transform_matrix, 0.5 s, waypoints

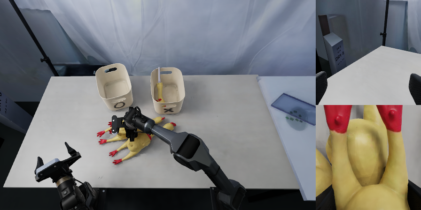R 330 134 85, 29 19 -94, 95 7 31, 78. L 147 408 219, 80 59 -9, 59 -81 -6, 99. Camera -85 -30 929, 54 3 -84, 1 -100 -2
right matrix: -0.122 0.949 0.289 0.330 0.979 0.067 0.193 0.134 0.164 0.307 -0.937 0.085; gripper: 0.078
left matrix: 0.107 0.589 0.801 0.147 0.008 -0.806 0.591 0.408 0.994 -0.057 -0.091 0.219; gripper: 0.099

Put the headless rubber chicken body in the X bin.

right matrix: -0.113 0.950 0.292 0.331 0.976 0.052 0.210 0.137 0.184 0.308 -0.933 0.099; gripper: 0.038
left matrix: 0.173 0.503 0.847 0.160 -0.014 -0.858 0.513 0.395 0.985 -0.101 -0.142 0.213
